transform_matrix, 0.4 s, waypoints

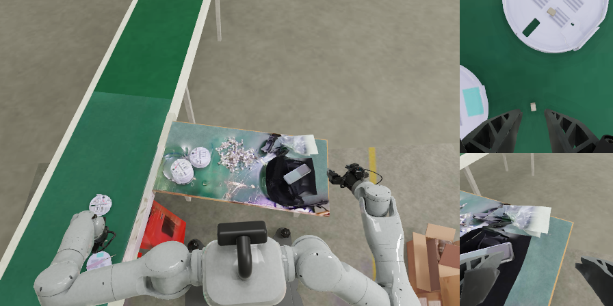R 389 -442 219, 80 15 -58, 16 -99 -3, 79. L 194 591 22, 2 15 -99, 99 -11 0, 22. Camera -105 27 1299, 49 -1 -87, -5 -100 -2
right matrix: 0.573 0.161 0.804 0.389 0.073 -0.987 0.146 -0.442 0.817 -0.025 -0.577 0.219; gripper: 0.079
left matrix: 0.109 0.994 0.019 0.194 0.982 -0.111 0.151 0.591 0.152 0.002 -0.988 0.022; gripper: 0.022

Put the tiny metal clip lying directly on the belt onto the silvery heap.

right matrix: 0.572 0.161 0.804 0.389 0.073 -0.987 0.146 -0.442 0.817 -0.025 -0.576 0.219
left matrix: 0.049 0.999 0.006 0.194 0.987 -0.049 0.150 0.592 0.150 -0.002 -0.989 0.013
